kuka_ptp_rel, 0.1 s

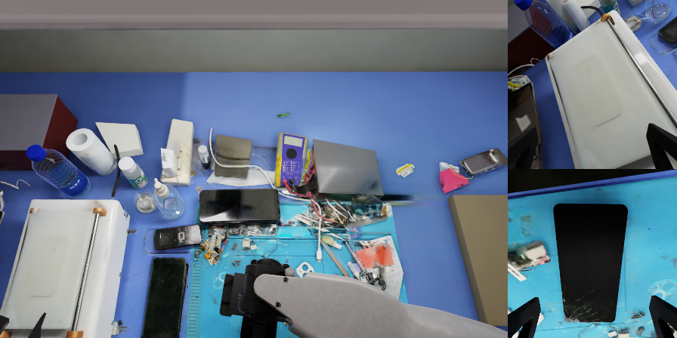R joints -41 -33 76 107 43 12 87, 404 8 62, 0 1 -100, 12 99 1, 90. L joints -30 6 26 -134 -35 34 52, 378 391 187, 77 1 -64, -34 -84 -42, 89. Camera 357 22 743, 42 0 -91, 1 -100 0

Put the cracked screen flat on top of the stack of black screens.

R: PTP_REL {A1 -0.11, A2 0.06, A3 0.17, A4 -0.27, A5 0.41, A6 -0.23, A7 -0.44}
R: GRIP(89.3)
